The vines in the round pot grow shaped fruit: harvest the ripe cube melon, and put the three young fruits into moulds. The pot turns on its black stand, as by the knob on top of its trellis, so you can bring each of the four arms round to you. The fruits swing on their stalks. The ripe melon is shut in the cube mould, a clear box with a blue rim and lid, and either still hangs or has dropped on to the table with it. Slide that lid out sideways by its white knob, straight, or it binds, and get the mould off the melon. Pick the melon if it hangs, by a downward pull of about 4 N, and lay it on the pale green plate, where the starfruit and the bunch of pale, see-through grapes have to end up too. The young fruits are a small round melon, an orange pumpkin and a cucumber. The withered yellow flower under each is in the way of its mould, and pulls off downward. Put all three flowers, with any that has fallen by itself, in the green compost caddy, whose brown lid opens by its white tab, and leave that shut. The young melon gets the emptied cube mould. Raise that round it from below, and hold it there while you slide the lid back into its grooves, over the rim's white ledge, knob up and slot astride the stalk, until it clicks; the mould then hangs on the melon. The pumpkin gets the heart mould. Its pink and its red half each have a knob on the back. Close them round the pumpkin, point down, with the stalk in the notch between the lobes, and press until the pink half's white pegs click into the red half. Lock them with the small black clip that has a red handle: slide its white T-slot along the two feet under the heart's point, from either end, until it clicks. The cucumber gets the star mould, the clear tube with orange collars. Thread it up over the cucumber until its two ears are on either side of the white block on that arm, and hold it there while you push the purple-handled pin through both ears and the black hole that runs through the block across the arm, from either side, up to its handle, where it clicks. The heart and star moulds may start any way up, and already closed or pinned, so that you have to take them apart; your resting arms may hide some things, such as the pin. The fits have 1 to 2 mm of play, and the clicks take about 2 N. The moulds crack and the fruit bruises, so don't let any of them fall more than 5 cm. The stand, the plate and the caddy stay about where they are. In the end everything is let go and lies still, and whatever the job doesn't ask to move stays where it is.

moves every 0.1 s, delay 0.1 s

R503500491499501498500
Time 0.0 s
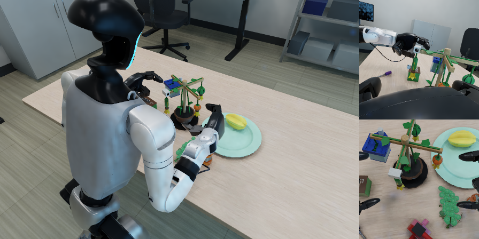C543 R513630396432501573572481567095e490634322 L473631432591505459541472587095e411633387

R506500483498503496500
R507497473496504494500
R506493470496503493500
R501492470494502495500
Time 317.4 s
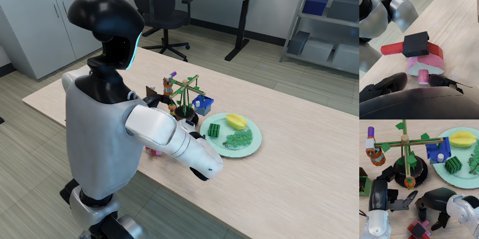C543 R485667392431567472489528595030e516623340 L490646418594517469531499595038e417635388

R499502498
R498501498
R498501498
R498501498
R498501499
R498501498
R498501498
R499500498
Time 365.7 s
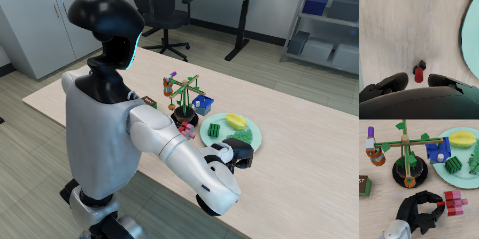C543 R538654360492600501551503586028e517602308 L496647394588479458546556569013e423636377

R481488515508506520505
R482487514508506520505
R483485510508506520505
R482485506508506520505
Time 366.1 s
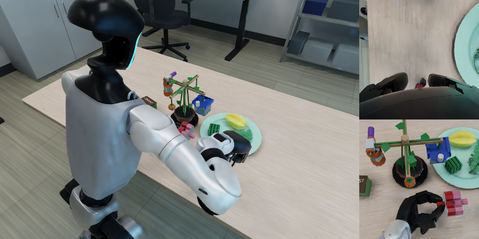C543 R532649364471595510556509582028e517602307 L496647394588479458546556569013e423636377

R484483501507506520505
R485482499507506520505
R486483495507506520505
R486485493507507520505
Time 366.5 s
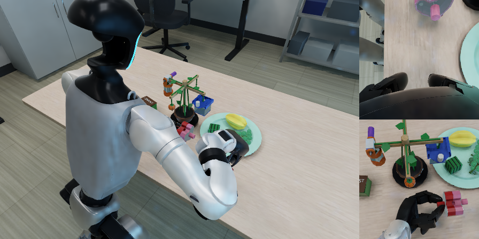C543 R526645364449584519560518578029e514603305 L496647394588479458546556569013e423636377

R487488494507506519505
R487490495507506519505
R488493496508505519505
R488495497508505520505
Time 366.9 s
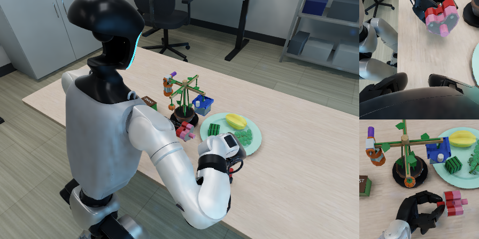C543 R521642361432568529560527575029e509605301 L496647394588479458546556569013e423636377

R489496501510504519505
R490497504510504519500
R491499508511504519500
R493500511512504520500
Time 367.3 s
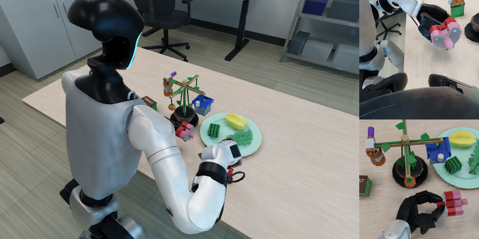C543 R517641362422548539557532575030e505609300 L496647394588479458546556569013e423636377

R494502515512504520500
R494503517512504520500
R495504519511505520500
R496506520510506521500
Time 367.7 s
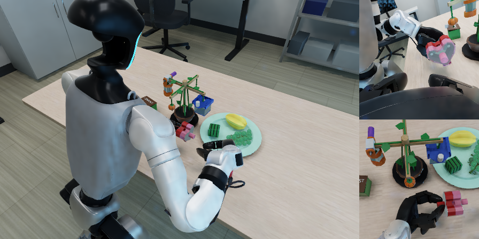C543 R516641367416524549555533577030e504615303 L496647394588479458546556569013e423636377

R497507519507507522500
R497509518505507522500
R497506511503505515500
R496507510502505514500
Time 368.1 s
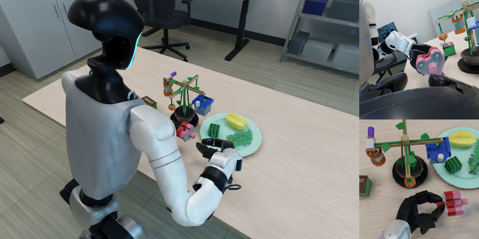C543 R516644374418501557553539575030e504621308 L496647394588479458546556569013e423636377

R497506510501505513500
R497506511501505514500
R498504507501503510500
R497504506501503509500
